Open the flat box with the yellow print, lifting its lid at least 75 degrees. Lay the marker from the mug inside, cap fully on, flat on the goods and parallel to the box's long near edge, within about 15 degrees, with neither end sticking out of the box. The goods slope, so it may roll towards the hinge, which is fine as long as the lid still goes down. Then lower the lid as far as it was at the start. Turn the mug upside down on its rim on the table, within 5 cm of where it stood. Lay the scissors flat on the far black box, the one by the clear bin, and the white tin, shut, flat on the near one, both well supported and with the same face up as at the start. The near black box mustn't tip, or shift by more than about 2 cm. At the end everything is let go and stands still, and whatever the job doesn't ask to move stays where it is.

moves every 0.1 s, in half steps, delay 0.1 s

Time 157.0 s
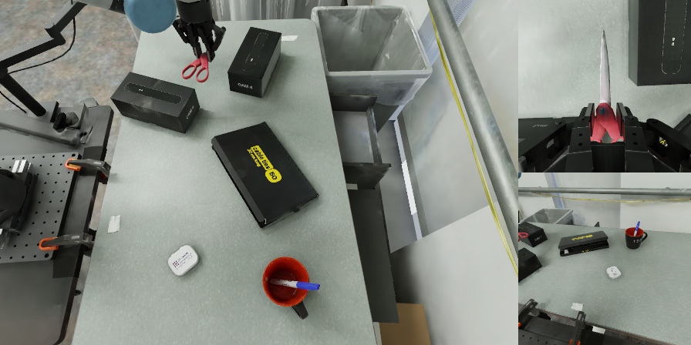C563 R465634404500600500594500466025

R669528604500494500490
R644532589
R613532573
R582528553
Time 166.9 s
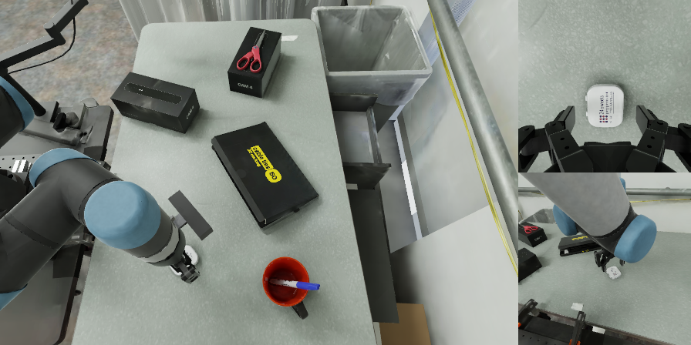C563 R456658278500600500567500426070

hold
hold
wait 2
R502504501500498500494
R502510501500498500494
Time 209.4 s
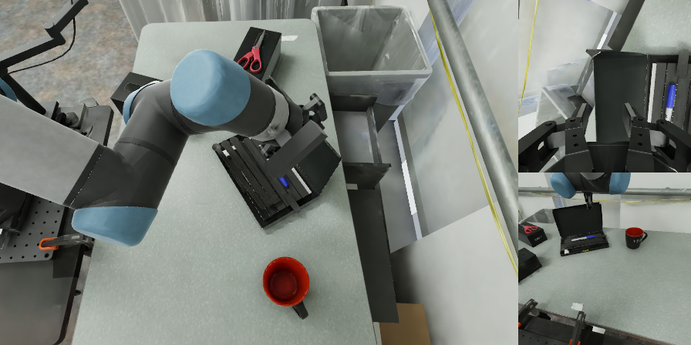C563 R523618328553579531432561459040

R531530520
R530532518
R526536517
R526540517
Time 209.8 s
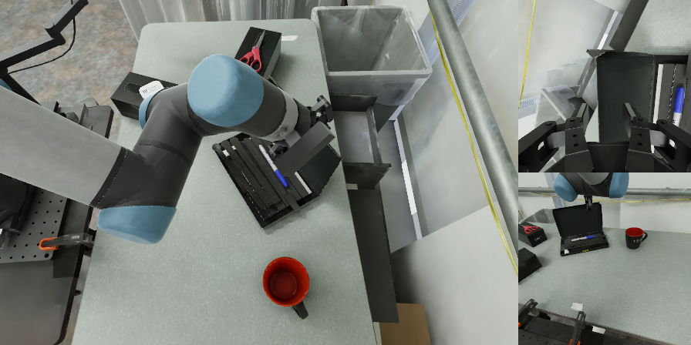C563 R527621330553579531432561460040

R522538515
R506532506
R492528498
R478524489
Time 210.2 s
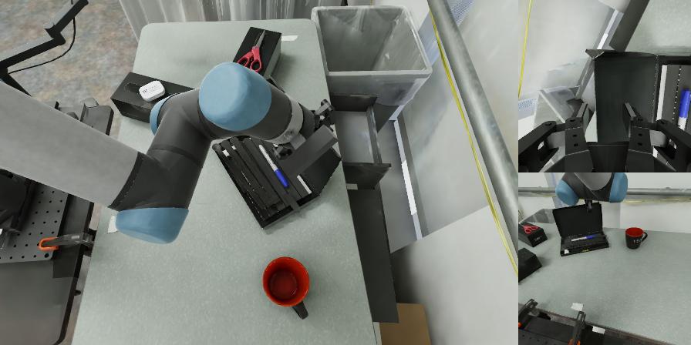C563 R529625331553579531432561460040

R475522488
R468518482
R467510479
R463506478
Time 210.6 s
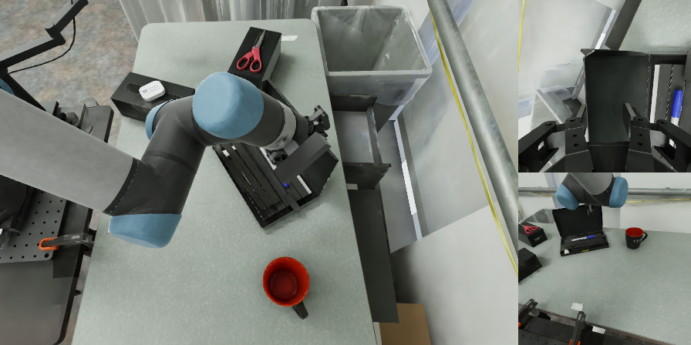C563 R526628330552579531432561459040

R459504477
R460504475
R467502479
R467504479
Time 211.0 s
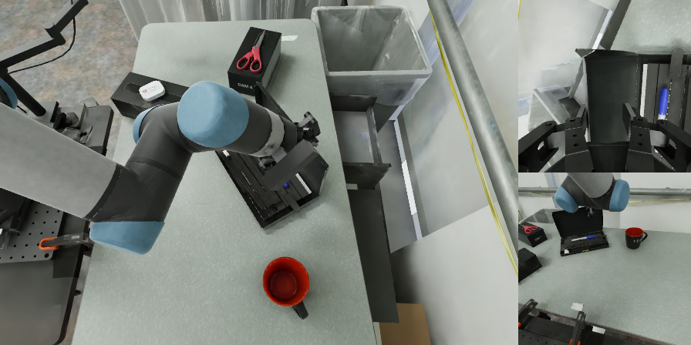C563 R521629327552579531432561459040

R467506479
R465508478
R461510477
R462510475
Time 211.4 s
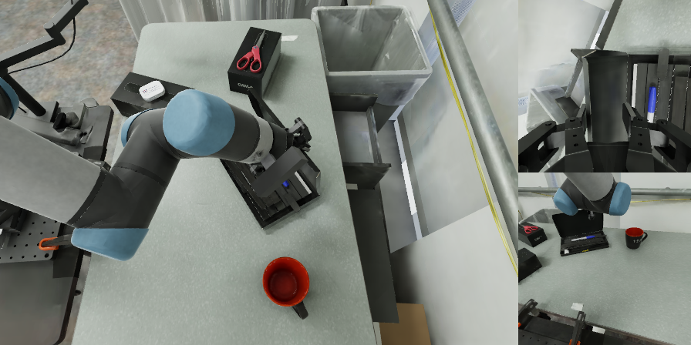C563 R517629324552579531432561460040

R469508480
R469510480
R467510479
R465512478
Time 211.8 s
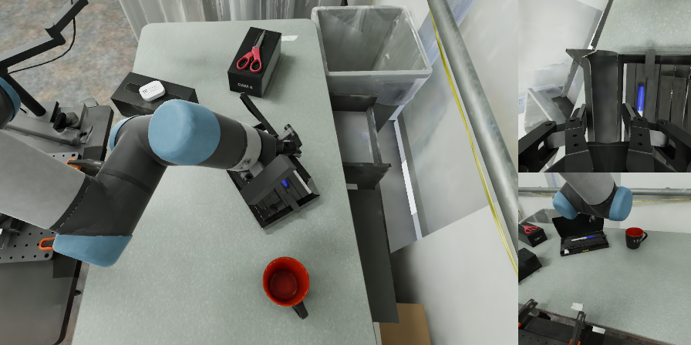C563 R512631322552579531432561460040

R463514478
R461514477
R463514478
R467518479
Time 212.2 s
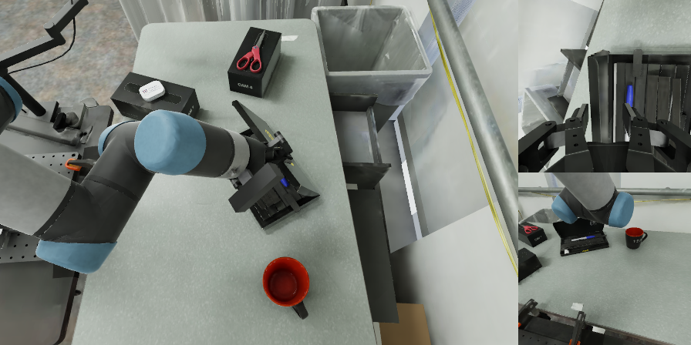C563 R508632319552579531432561460040

R469524480
R472530483
R472534483
R474536483
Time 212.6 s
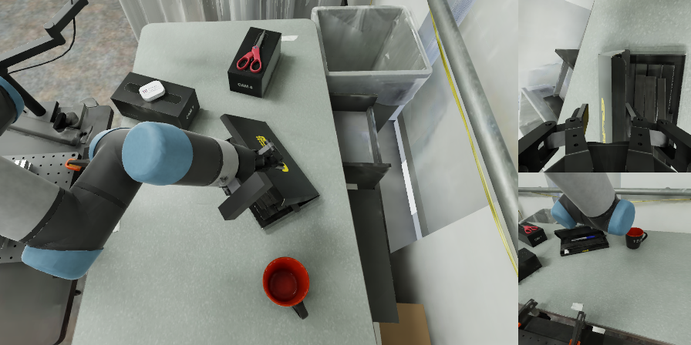C563 R504635317553579531432561459040

R474540483
R474542483
R479536487
R481538488
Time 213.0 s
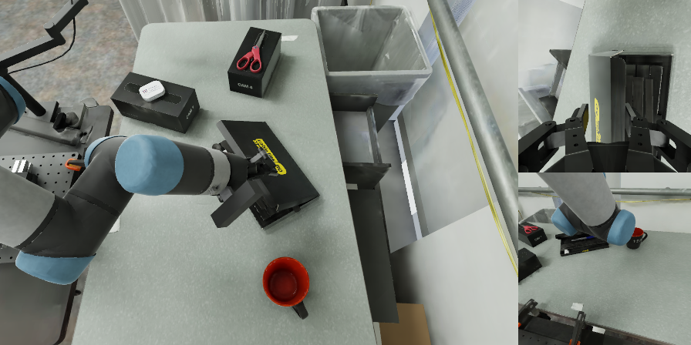C563 R501639315553579531432561459040

R482540490
R482544490
R482548490
R482550490
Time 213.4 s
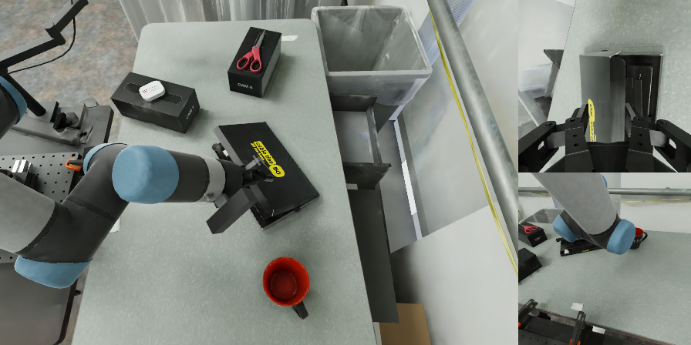C563 R499643314553579531432561459040

R484542491
R486540491
R486538491
R488534492
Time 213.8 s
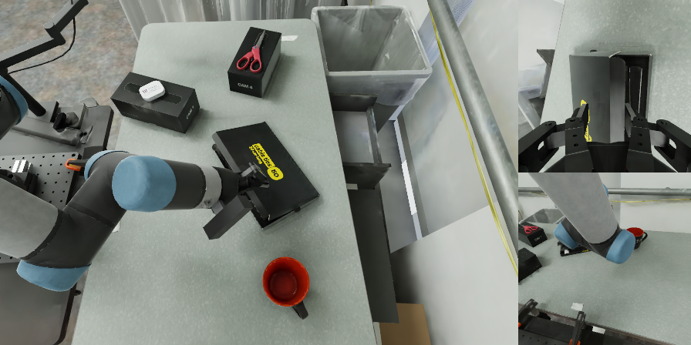C563 R497647312553579531432561459040

R489526494
R489518494
R484506491
R479494487
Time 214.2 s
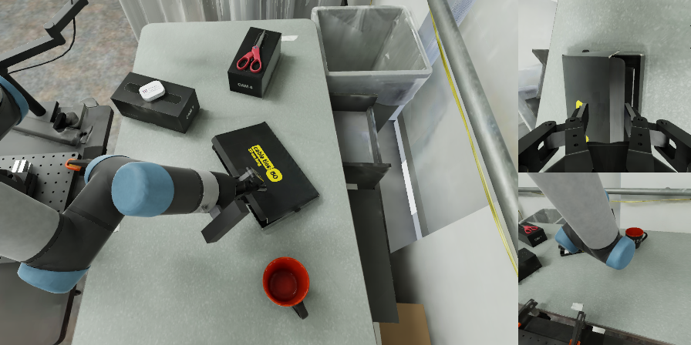C563 R495650312553579531432561459040

R471486485
R475484486
R473480485
R472476483
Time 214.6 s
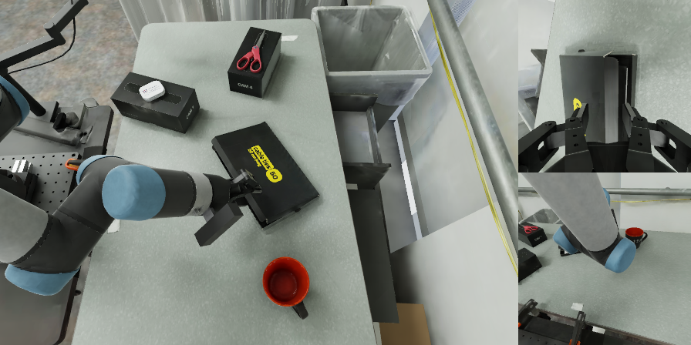C563 R492649310553579531432561459040

R474476483
R481482488
R486488491
R493494496
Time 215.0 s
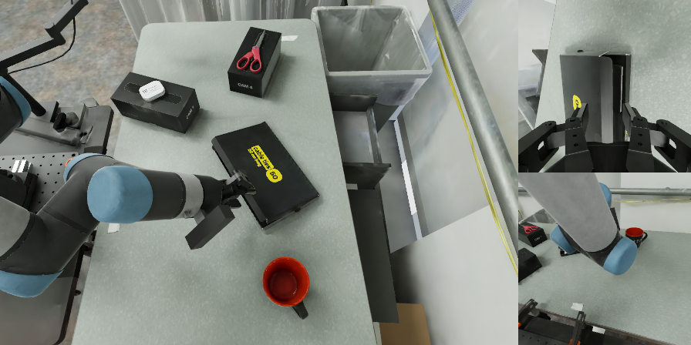C563 R489646308553579531432561459040

R497498497
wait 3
R503484499
R508446496
R513394493
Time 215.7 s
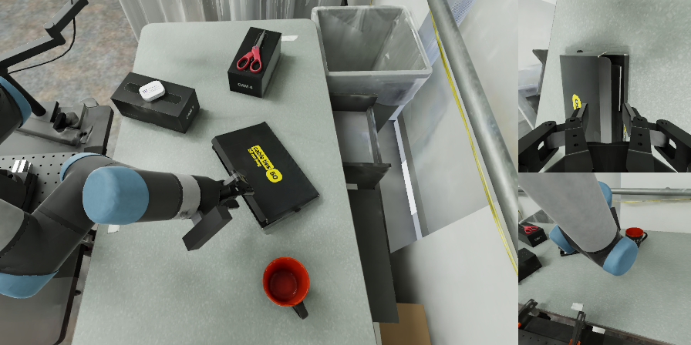C563 R489645308553579531432561460040

R513340493
R507304498
R497296501
R492324506
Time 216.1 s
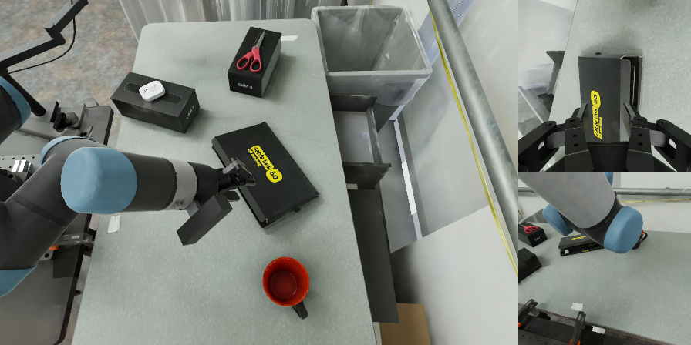C563 R490630307552579531432561460040

R492376506
R494422505
R497458501
R500478500
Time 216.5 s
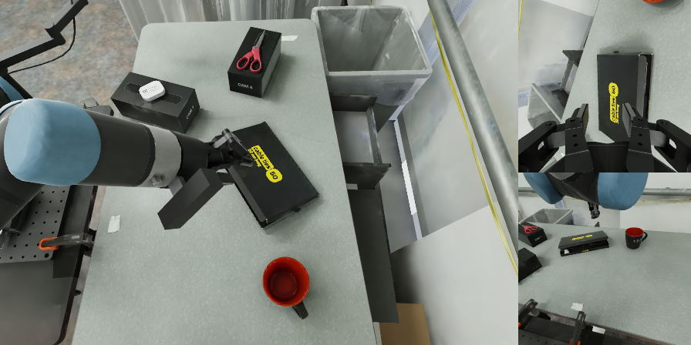C563 R489613308552579531432561460040

R502488501
R503492499
R503494499
hold
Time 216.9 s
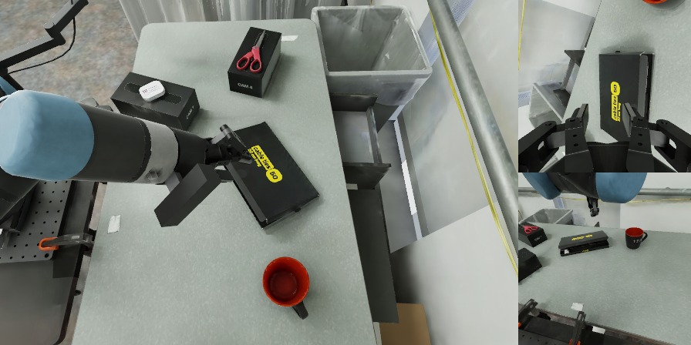C563 R488611308552579531432561460040

hold
hold
R505502497
R515506486501500504500
R532512470499500510500
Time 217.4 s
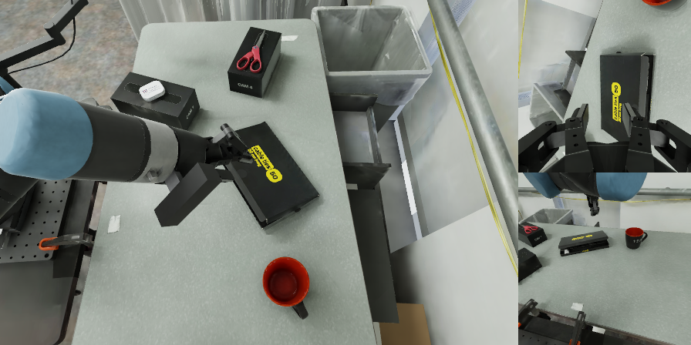C563 R489611308553579531432561460040

R552520449501500517500
R572528426501500523500
R586536406501500530500
R598546388501498536500
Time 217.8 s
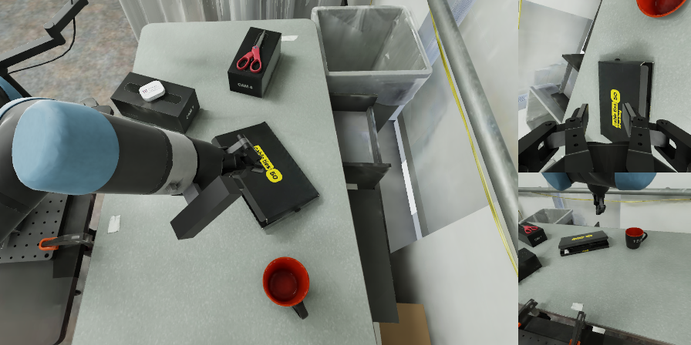C563 R494612302548582531429557459040

R605556374501496542500
R606564364502496547500
R603574359503494549500
R596582356505492552500
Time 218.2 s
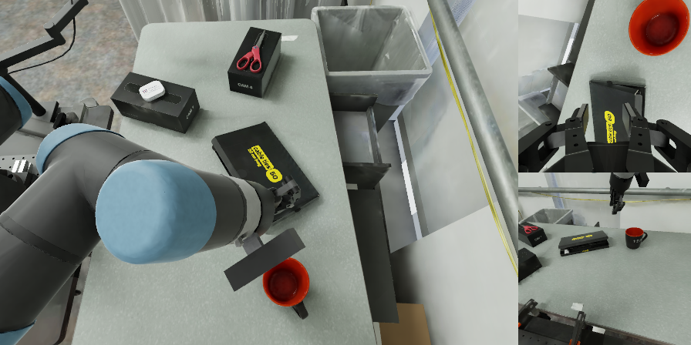C563 R507617288534588532421546459040

R585588357507492552500
R572594359508490555500
R557596367508488553500
R541598377511488552500
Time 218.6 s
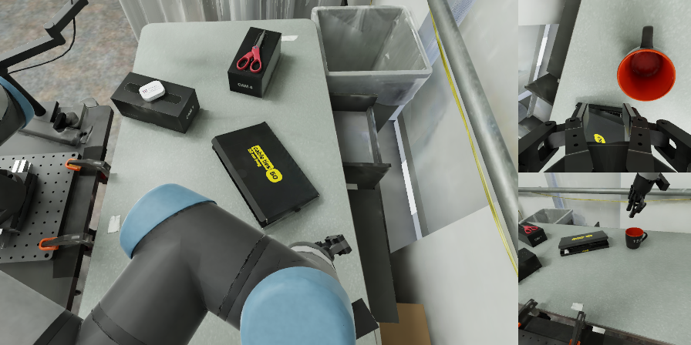C563 R518626271514593535415529457040

R527596389512486550500
R512592401512486548500
R502586413511488543500
R494578427511488539500
